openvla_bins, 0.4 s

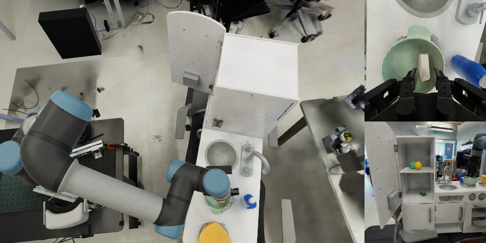R 158 290 901, 21 41 89, 98 -6 -20, 29. Camera 1133, 0 -41 -91

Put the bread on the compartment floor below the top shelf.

131 135 143 129 130 127 87
